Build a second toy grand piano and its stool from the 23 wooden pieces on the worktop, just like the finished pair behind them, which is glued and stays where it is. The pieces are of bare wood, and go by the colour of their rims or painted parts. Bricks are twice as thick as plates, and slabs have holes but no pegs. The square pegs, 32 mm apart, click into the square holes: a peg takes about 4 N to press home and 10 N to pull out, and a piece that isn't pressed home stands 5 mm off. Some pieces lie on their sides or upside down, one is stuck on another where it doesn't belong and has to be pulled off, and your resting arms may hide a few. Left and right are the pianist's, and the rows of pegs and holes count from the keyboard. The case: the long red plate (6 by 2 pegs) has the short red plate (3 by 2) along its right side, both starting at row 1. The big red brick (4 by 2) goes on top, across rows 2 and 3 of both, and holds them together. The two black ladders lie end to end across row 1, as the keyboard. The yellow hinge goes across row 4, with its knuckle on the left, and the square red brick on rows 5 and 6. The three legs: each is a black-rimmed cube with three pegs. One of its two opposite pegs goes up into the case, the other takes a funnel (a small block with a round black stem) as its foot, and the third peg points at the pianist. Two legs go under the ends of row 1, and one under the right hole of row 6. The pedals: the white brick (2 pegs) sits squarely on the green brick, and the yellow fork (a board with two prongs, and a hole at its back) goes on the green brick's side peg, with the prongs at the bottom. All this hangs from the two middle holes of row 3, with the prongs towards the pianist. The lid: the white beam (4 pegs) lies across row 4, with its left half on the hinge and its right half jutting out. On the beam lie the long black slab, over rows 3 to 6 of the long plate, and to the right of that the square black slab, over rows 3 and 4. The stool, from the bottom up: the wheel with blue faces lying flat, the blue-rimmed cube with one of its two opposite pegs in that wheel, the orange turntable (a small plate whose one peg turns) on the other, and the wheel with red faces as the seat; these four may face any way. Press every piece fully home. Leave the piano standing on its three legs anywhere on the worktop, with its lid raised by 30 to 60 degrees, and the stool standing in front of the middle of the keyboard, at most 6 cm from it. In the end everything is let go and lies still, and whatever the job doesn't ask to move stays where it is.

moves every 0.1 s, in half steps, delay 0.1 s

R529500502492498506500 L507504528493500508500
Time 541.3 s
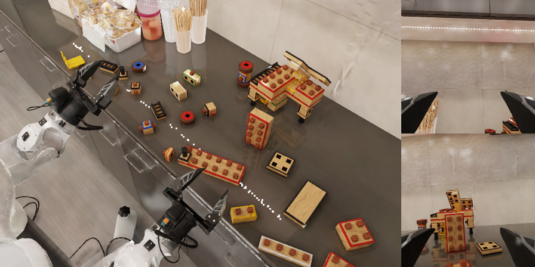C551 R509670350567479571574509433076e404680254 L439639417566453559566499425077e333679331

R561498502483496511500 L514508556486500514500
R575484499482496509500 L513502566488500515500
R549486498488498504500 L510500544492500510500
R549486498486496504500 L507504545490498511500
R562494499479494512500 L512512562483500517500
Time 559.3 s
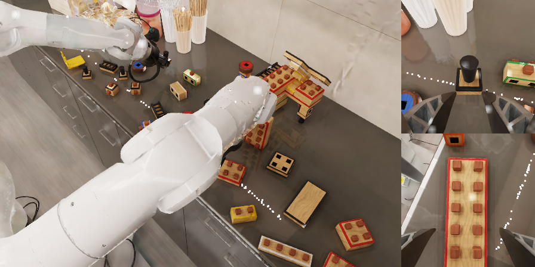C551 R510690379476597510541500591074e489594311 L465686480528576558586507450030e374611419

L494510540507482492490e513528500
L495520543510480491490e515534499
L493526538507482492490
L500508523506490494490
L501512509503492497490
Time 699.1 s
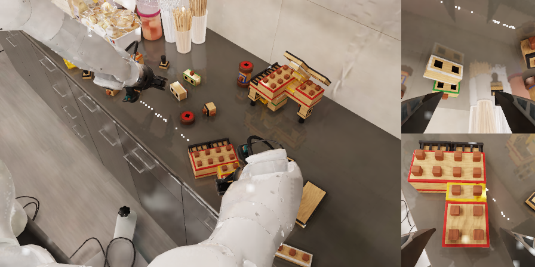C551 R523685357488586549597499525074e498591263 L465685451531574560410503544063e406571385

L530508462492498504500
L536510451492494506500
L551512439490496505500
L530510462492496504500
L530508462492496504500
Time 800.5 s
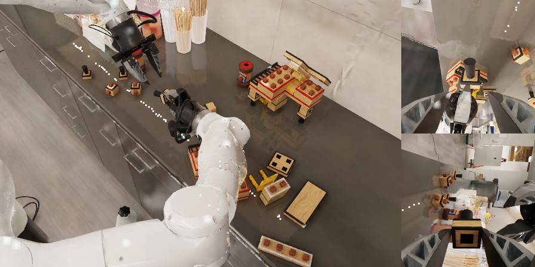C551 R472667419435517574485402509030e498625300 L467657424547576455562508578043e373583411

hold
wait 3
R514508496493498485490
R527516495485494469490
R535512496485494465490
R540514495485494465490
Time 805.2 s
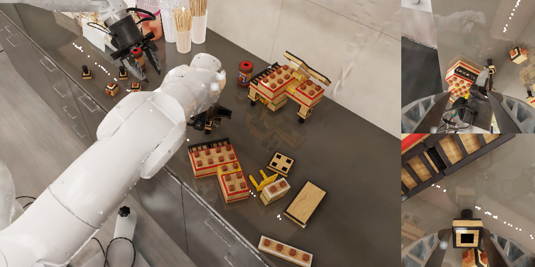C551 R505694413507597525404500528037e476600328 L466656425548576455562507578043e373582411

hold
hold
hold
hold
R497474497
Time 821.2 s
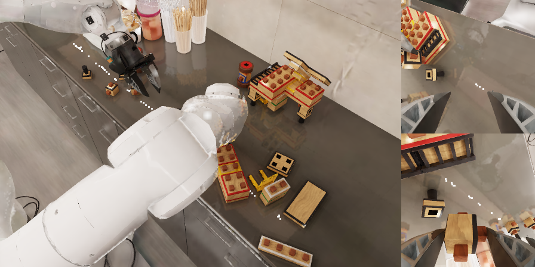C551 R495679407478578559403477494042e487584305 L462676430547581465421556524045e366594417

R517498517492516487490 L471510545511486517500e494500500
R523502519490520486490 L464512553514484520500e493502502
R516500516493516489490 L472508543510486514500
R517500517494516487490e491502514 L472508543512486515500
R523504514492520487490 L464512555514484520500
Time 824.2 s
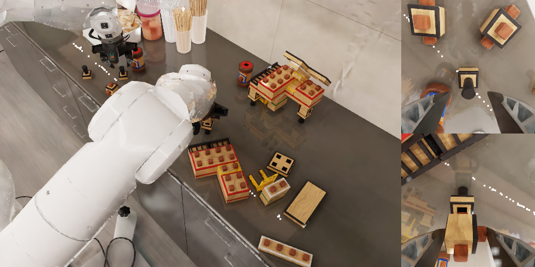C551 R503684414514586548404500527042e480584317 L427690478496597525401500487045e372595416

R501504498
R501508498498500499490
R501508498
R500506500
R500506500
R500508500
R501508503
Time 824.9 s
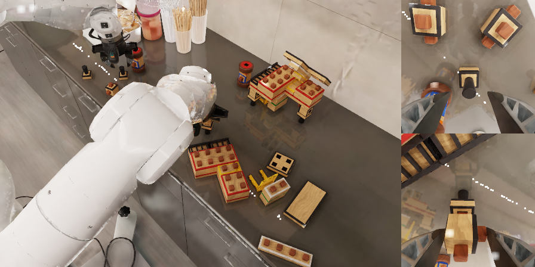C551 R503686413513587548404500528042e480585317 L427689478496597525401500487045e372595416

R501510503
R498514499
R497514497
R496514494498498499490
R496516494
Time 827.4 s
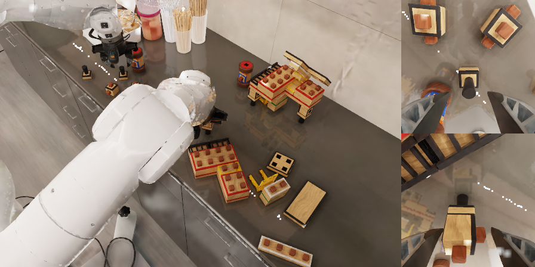C551 R504689414514587547404501528055e480586318 L427689478496597525401500487045e372595416

hold
R499476491
R498452482
R497440480
R495444479
R496468488
R499490496
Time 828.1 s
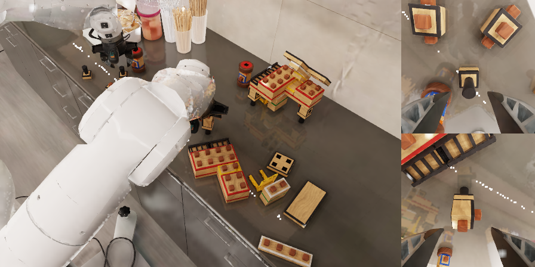C551 R503678410514587548404501528055e479579313 L427689478496597525401500487045e372595416

R499504497
hold
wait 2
L499520502
L498536506
L498538506
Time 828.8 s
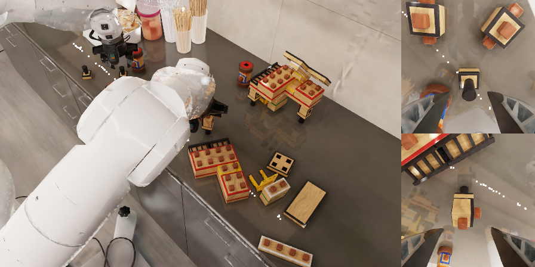C551 R503677410514587548404500528055e479578312 L427692479497597525401500487045e373596417

L500524506
L501520504
L501518504
L501516504
L501514504
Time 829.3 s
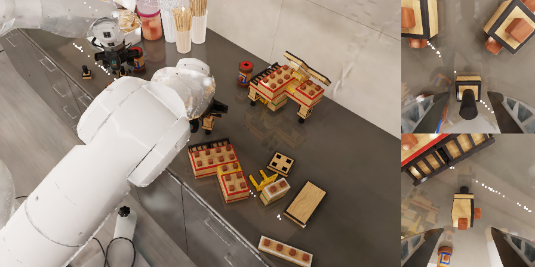C551 R503677410514587547404500528055e479579312 L427699480496597525401500486045e375600417

L501514503
L501514503
L501512503
L501506503502500501460
L502502501502500501460
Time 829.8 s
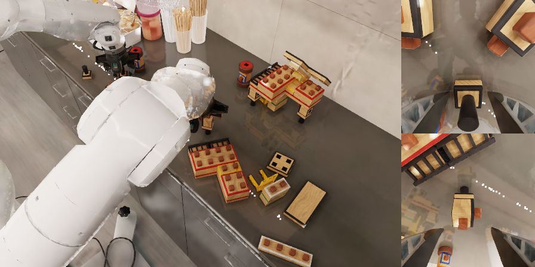C551 R503677410514587547404501528055e479579312 L427702481496597525401500486038e376601418

L500500500500500500470
L501500498500500500470
L500500500500500500470
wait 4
R489496500505502517489 L503478499499498497490
R479492499512506532489 L503456499497498497490
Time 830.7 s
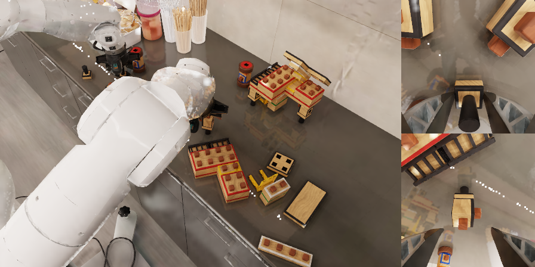C551 R502677410512587548404498528053e480579312 L427701480496597525401500486031e376601418

R477490500517508536494 L512452485485494488490
R470492500515506535500 L524458468472488482490
R470492500515504537500 L529464466471486479490
R472490501515506537500 L535472461473486480490
R475492500515506535500 L532480456471486481490
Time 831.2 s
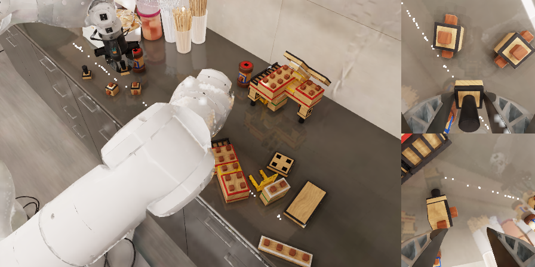C551 R496674410489580559412464531045e487583304 L432691473508599507403509477031e373599418

R470490500517506536500e533534465 L535482455471486481490
R471492498515506537500e533538467 L534482457471486481490
R470490500515506537500 L535482455471486479490
R471490503516506538500 L534480457471486479490
R472490501516506538500 L532480456471486481490
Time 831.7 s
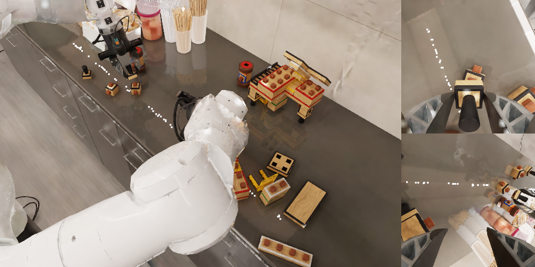C551 R490672410469563571431434528045e495591296 L441686461526595482410517461031e371602419

R473492499515506535500 L534482457471486481490
R472490501515506535500 L532482456469486481490
R472490501515506537500 L533482454469486481490
R473490499515506537500 L532482456471486481490
R473490499515506535500e515550482 L534480452471488481490
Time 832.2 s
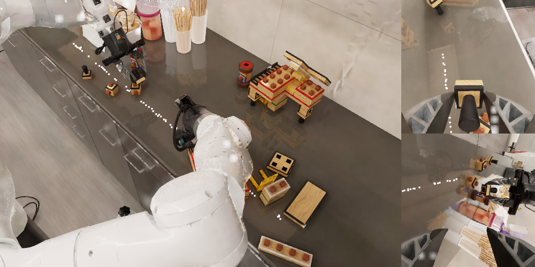C551 R484669410456540580458412520045e499600291 L451681449546580461419520444031e368607420

R475490500515506535500e512552483 L534480452471486481490
R474488501516506538500 L536482453471486481490
R474490501516506538500 L534482452469488481490e474532501
R484496498509504522500 L534480452469488481490e474532501
R494500500 L535478455471486479490
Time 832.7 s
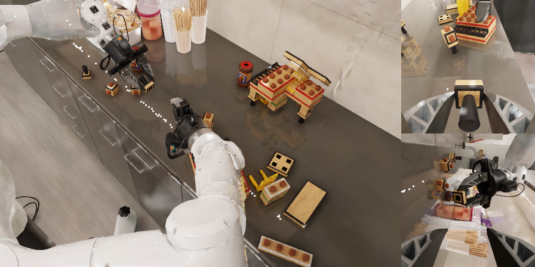C551 R478666410452515586487401509045e502611288 L459677438562560450429516431031e363612420

R499494502 L534478452471486479490
R497496501 L532480452469488481490
R497496501 L528482457472490482490
R497496501 L525484464477490486490
L519486471481492489490
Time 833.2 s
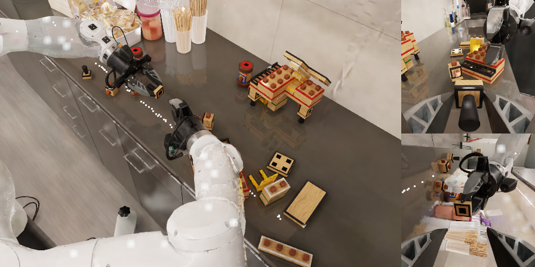C551 R477666409452513587490401509045e502612288 L469671426578531446442507419031e358618420

L510492482490496492490
L509494486493498495490
L511492487489496494490
L510492484490496492490e492516497
L507494486493498495490
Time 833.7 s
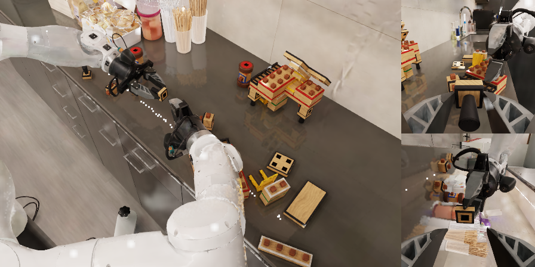C551 R477666410452512587490401509045e502612288 L472669421582520447446502416031e357620420

L508492488493496495490
L510492489491496495490
L507496487491498495490
L505494493495498496490
L502498494
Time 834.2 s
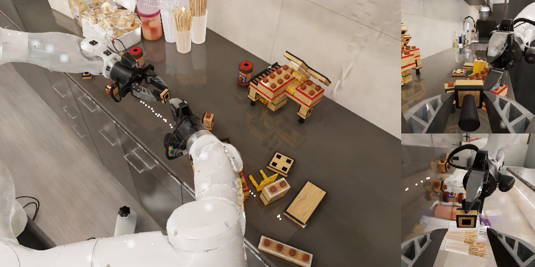C551 R477666410452512587490401509045e502612288 L474668418585513448448498415031e356623420

hold
hold
hold
R492504516
R486506529
R484508528
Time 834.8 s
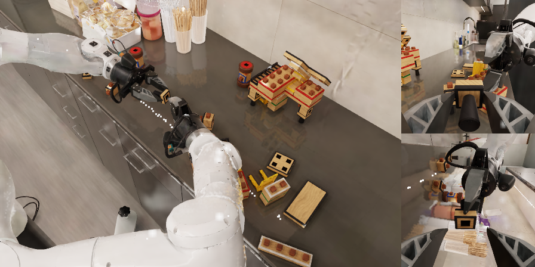C551 R476666412452512587490401508045e502612289 L474667418585512448448498414031e356623420

R491508520
R492508516
R493508514
R493508513
R493506513
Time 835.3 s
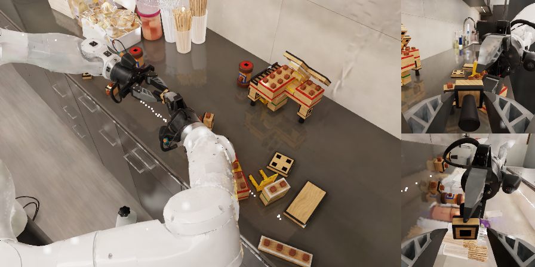C551 R473667417452512587490401508045e500614294 L474667418585512448448498414031e356623420

R493506513
R495506513
R497506508
R499506504498500499460
R500506500498500499460
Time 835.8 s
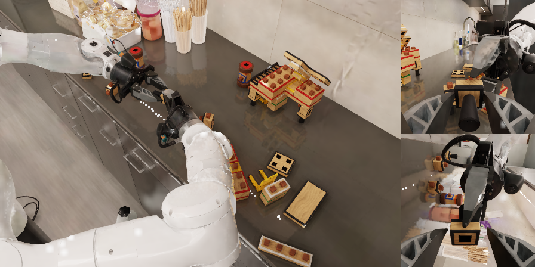C551 R472667419452512587490401508038e500614297 L474667418585512448448498414031e356623420

R500504500500500500471
R500504500500500500471
R500504500500500500471
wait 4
L500498500500500500514
L500498500500500500514
L500498500501500498511
hold
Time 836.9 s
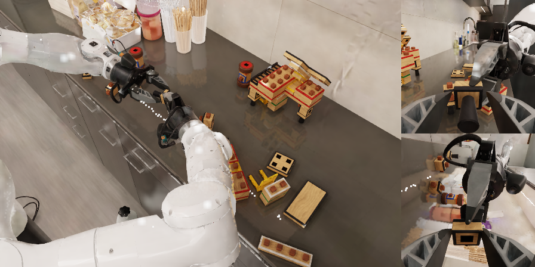C551 R472668419452512587490401508030e500615297 L474667418585512448448498414042e355623420

hold
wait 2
L480498514
L464496523
L463496527
L481496512
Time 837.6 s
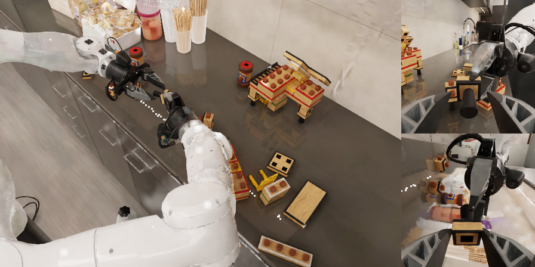C551 R472668419452512587490401508030e500615297 L470667421585512448448498414043e353623419

L486496510
L481494510
L480494514
L485496512
L488496509
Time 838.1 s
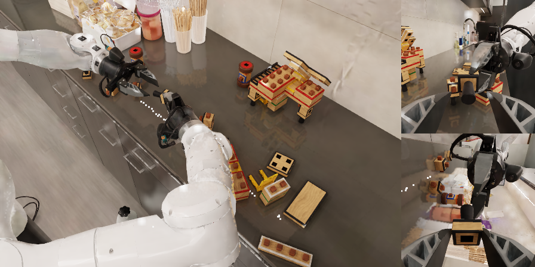C551 R472668419452512587490401508030e500615297 L465666424585512448448498414043e350622419

L489496507
L488496509
L488496509
L494496506
L499496502
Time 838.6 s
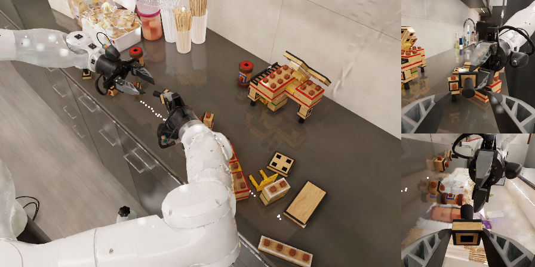C551 R472668419452512587490401508030e500614297 L462666425585512449448498414043e348622418

hold
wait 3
R498506506493498485490 L489500507511506510500
R496514511487496472490 L478502515522510523500
R491508514488492468490 L473500522526508524500
R492514512486492468490 L472506520526508524500
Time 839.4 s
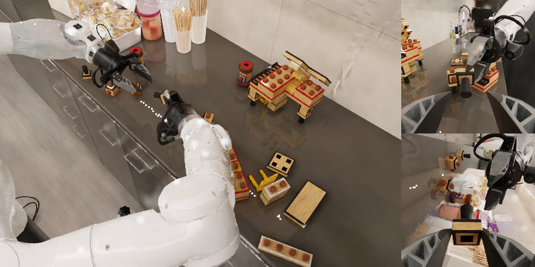C551 R472670421453524585477404514030e499610299 L459665428580526447444502417043e348619418

R495514513487494466490 L473504516526510524500
R495512513489494466490 L475502517525510526500
R492514510486492468490 L474504519525510526500
R492516510486492468490 L474504519526512524500
R493514513487494466490e483478524 L473504518526510524500
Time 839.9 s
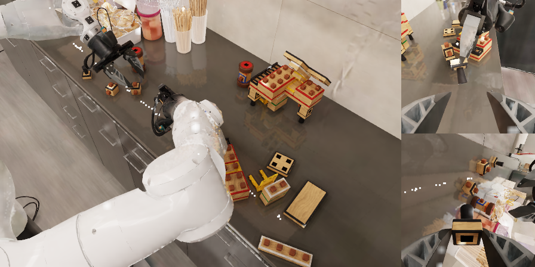C551 R470675424459549577448418524030e494601305 L452666432566556450436507424043e347612418

R497514514487494466490e481480523 L474504519526510524500
R492508516488492468490 L473504516525512526500
R493510514489492466490 L475504517525510526500
R496514511487494466490 L474502519526510524500e511484500
R496514511486494468490 L473504516526510524500
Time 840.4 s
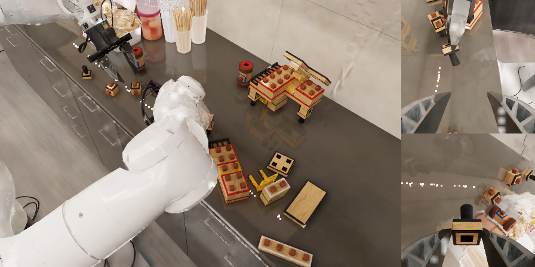C551 R470679427474569568424442530030e488595313 L444667438546580461427509432043e350605418

R497512514486492468490 L478500515526510524500
R500514513487492466490 L476500515525512526500
R498514512487494466490 L473502516525512526500
R496516511486494468490 L473502518526510524500
R497514509488494468490e465502534 L475504517526510524500
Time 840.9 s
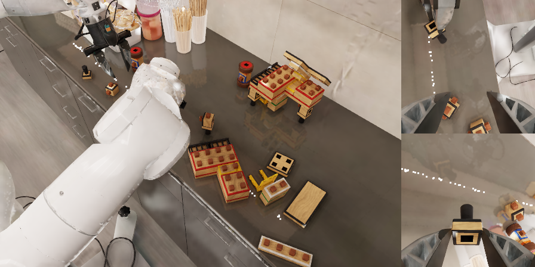C551 R469683430494582557409472531030e478591323 L437667443523595478419507442043e354600418

R499512508490494473490e471506528 L478504514520510522500e520464492
R493510508491496482490 L484502509516506516500e518466491
R496514505494496487490 L486502510512504513500
R501516503495498490490 L487504506511504510500
R503518499494498492490 L489502507509504510500
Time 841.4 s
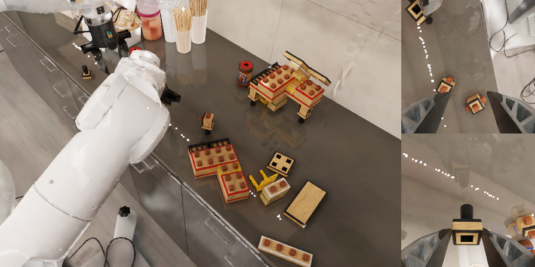C551 R469686431509586550404493528030e470591329 L433667446507599493415503448043e358593416

R498516499496498492490 L489502507509504510500e514472490
R500516500497498490490 L488502509511504510500e515466488
R497512501498498495490e503516503 L490502505507504509500
R497506501e509514499 L496504501
hold
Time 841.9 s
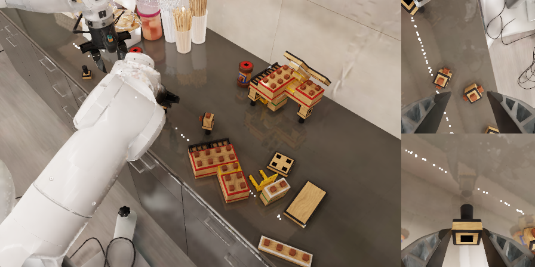C551 R469690431514587548404500527030e469594331 L430667447500600500413500451043e360589414

hold
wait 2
R502514501
R502530501
R501526498
R496514499
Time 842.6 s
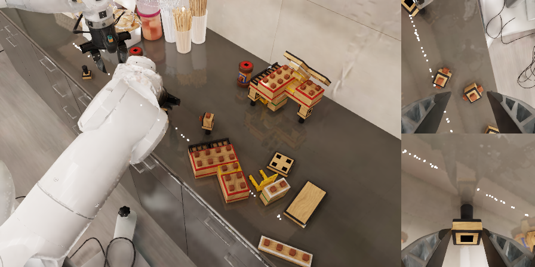C551 R469693431513587548404500527030e470596332 L430667447500600500413500451043e360588414

R497504501
R497504501e510512497
R500502500500500500515e510510497
R498502499499500502515
R498502499500500500512
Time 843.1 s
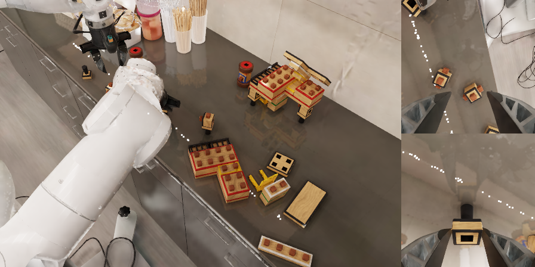C551 R469694431513587548404500527032e471598332 L430667447500600500413500451043e360588414

hold
hold
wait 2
R497478490
R493454483
R495438483
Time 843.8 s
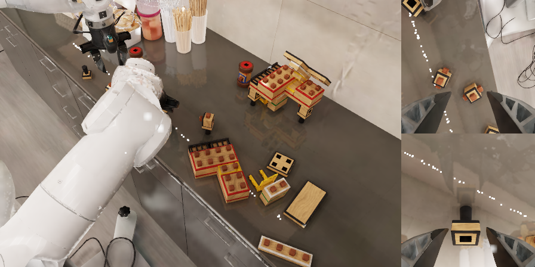C551 R468692430513587547404500527044e471596331 L430668447500600500413500451043e360588414

R494438481
R496464488
R499486497e510498491
Re510506497
hold
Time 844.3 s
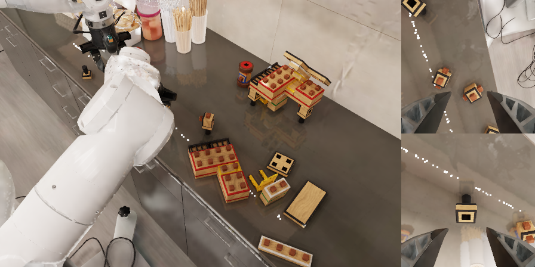C551 R468683427514587548404500527044e473589326 L430668447500600500413500451043e360588414

hold
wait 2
R513496481 L506514506513506500500
R524492462 L513526511525514500500
R534486451 L513528505527518503500
R537486443 L514524503524518504500
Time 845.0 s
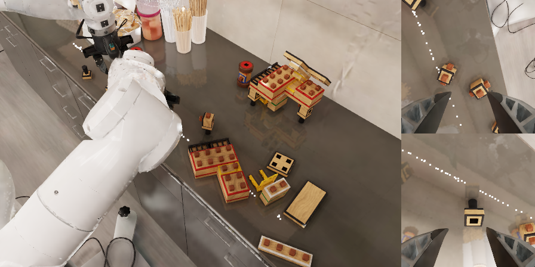C551 R471682422513587548404500527044e476587322 L432671449500599512410505457043e361588414

R530488456 L510518501518512504500e515482493
R530488456 L510516501516510503500e515482493
R534486446e534488444 L509518505520512505500
R539486444e536490441 L509520503520512505500
R532488446 L509522503518512504500
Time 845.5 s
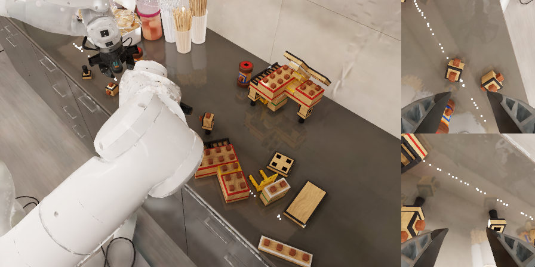C551 R480678408514587548404500528044e484582309 L435676451499595531406509468043e364585413

R535486442 L509522503519512507500
R537486443 L508522503519512507500
R537486443 L510522501519512507500
R538486441 L509522503519512507500
R534488444e521502435 L509520503518512509500
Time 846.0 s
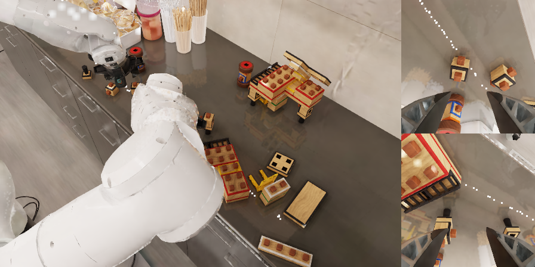C551 R489675394513587548404500527044e489579294 L437682453498588548402509480043e370585413

R519494471e513506462 L504512501509506505500
R514494477 L506512500509506503500
R516492472 L509514505513506505500
R519492471 L506518500513506507500
R514494477 L506512502511506504500
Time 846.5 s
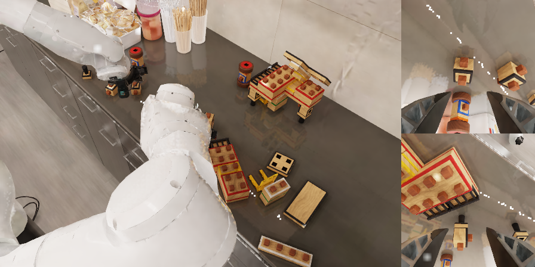C551 R495673385513587548404500527044e492580284 L439685454497581559401506487043e377585412

R513494481 L504510499507506505500
R508496490 L503506499
L504506501506502502500
L505508504511504504500
L506514502511506506500
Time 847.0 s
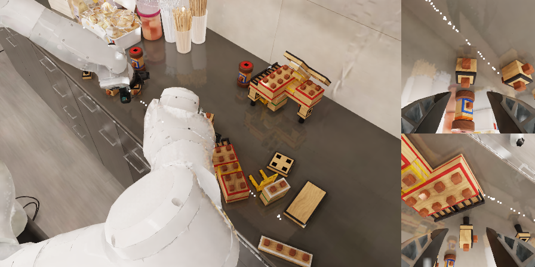C551 R497672382513587548404500527044e493580280 L440687455497577563401504490043e381586411

L506514502511506506500
L505512504511506506500
L504506501507504505500
hold
hold
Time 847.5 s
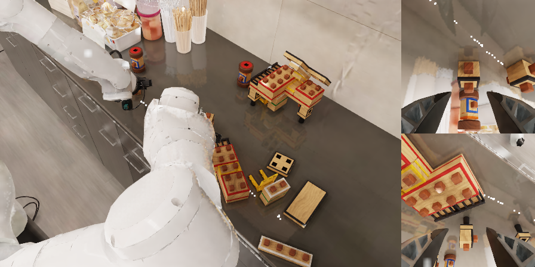C551 R497672382513587548404500527044e493579280 L442690456497571571400500495043e388588410

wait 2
L498518512
L499530521
L497532520
L501520515
L498518512
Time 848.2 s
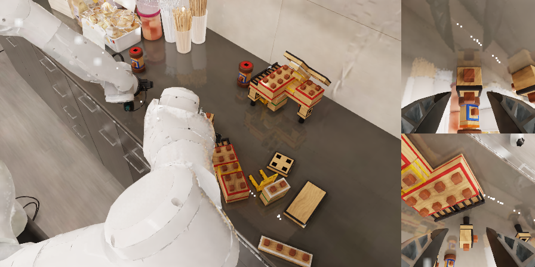C551 R497672382513587548404500527044e493579280 L442695459496571571400499495043e389591411

L500516511
L499516510
L499512508
L499512508
L499512508
